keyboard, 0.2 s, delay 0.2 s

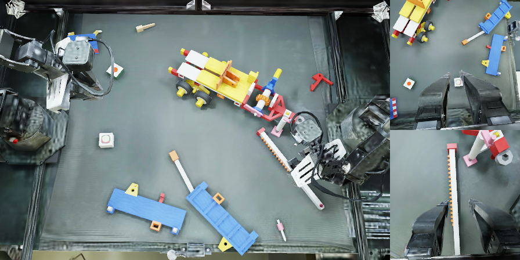R 267 923 271, -29 87 41, 83 1 56, 33. L -213 726 364, 60 80 -1, 0 -1 -100, 15. Camera 993, 0 93 35, 100 0 0

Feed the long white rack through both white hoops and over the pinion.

R> f3 x1 L> x1
